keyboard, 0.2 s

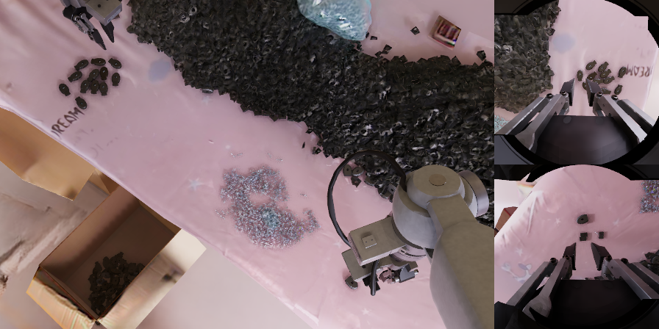R 223 908 228, 0 100 0, -34 0 94, 30. L -279 878 678, 16 98 -11, -60 0 -80, 23. Camera 953, 0 91 42, 100 0 0

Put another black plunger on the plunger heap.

R> f5 w1 q1
